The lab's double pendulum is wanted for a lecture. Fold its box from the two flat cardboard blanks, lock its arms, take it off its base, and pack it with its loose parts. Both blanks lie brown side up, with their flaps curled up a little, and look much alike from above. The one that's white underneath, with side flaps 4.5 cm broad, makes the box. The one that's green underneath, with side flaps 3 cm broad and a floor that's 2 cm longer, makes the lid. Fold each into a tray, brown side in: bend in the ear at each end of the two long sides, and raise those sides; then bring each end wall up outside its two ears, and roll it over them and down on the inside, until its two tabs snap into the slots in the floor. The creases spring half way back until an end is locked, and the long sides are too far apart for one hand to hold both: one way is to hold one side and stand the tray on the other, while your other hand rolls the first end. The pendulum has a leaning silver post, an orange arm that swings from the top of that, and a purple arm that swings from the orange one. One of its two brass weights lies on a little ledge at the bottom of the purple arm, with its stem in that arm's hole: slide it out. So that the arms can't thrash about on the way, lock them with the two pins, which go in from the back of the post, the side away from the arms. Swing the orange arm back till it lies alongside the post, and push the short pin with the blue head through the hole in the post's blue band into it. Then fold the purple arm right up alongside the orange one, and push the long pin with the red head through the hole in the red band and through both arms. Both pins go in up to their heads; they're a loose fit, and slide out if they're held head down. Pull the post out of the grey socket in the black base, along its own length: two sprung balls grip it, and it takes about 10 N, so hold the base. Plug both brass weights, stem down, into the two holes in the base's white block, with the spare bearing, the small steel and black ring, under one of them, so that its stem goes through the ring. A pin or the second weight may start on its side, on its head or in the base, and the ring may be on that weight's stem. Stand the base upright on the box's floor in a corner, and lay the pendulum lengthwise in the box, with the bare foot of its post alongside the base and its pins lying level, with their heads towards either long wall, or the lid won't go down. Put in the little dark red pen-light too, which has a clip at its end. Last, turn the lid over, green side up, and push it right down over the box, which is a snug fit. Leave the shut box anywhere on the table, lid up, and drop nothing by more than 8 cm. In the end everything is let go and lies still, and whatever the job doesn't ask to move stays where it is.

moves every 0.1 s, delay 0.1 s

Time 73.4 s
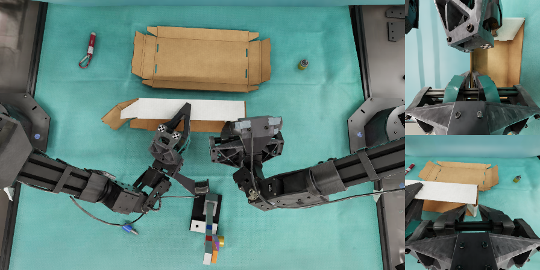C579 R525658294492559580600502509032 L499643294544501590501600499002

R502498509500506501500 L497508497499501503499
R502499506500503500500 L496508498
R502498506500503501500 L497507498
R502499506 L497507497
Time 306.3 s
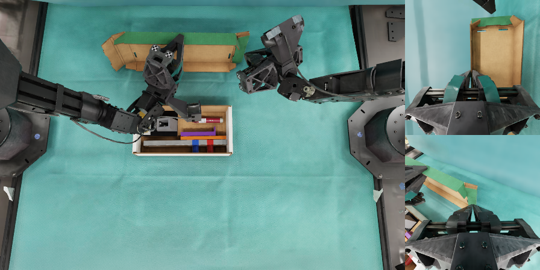C579 R529655333452559565582505556000 L494641333544501590499600499002

R496508502499496498500 L500505496
R495508501500495498500 L500505496
R497508501500496498500 L500505496
R499508501499498498500 L500505496
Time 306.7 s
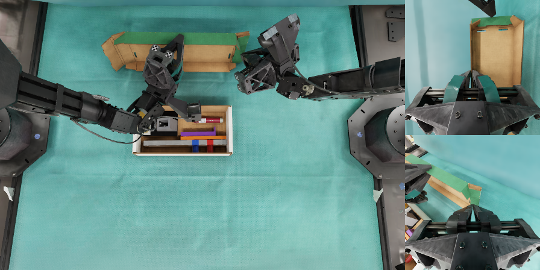C579 R527655332448559562579506561000 L494641333544501590499600499002

R502508503 L500505496
R503508504 L500505496
R503508504 L500505496
R502508503 L500505496
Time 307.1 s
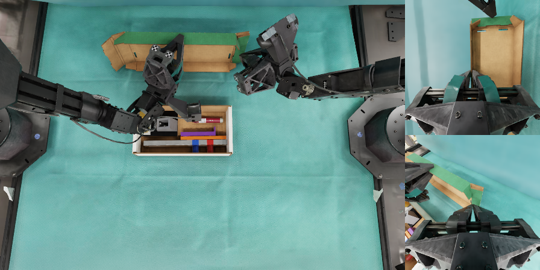C579 R526656332448560561578506562000 L494641333544501590499600499002

R502506502 L499505496
R501503502 L500505496
R501502501 L500505496
L500505496
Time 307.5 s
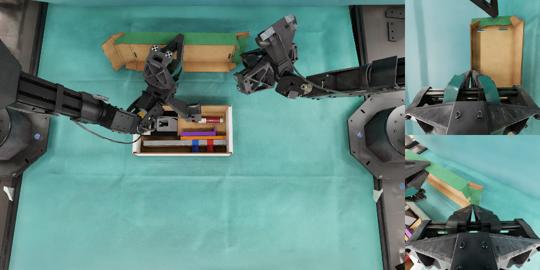C579 R527657333449560561579505561000 L494641333544501590499600499002

L500505496
L500505496
R501500500501500499526 L500504496
R500500500501499499526 L500505496
R500500500500499500518 L500504496
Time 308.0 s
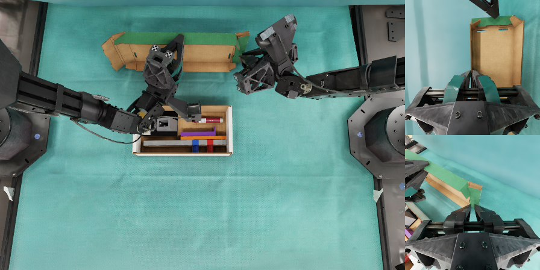C579 R527657333449561561579505561015 L494641333544501590499600499002

L500505496
L500505496
L500505496
L500505496
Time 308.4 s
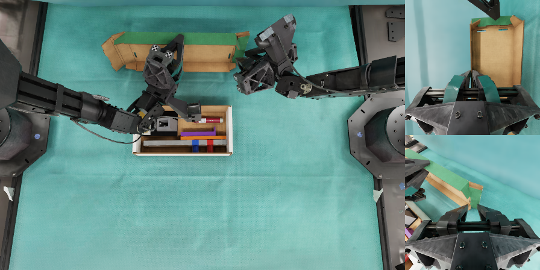C579 R527657333449561561578504562025 L494641333544501590499600499002

R499500494500496500500 L500505496
R499499489501492501500 L500505496
R493498488501491501500 L500505496
R488498491501491500500 L500505496
R490498494500494500500 L500505496
